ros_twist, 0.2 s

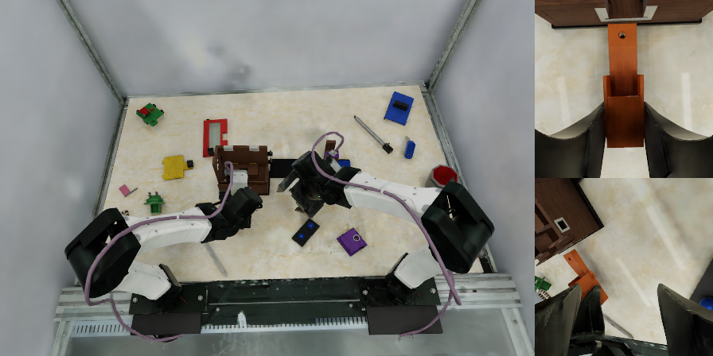R 254 -33 93, 46 29 -84, -55 -64 -53, 75. L 232 117 44, 69 -6 -72, -9 -100 0, 32. Camera -194 7 963, 51 2 -86, -2 -100 -4

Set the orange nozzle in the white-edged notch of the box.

right_twist: {linear: {x: 0.000, y: 0.000, z: 0.000}, angular: {x: 0.00, y: 0.00, z: 0.00}}
right_gripper: {position: 0.075}
left_twist: {linear: {x: 0.000, y: 0.001, z: -0.002}, angular: {x: 0.00, y: 0.00, z: 0.00}}
left_gripper: {position: 0.000}
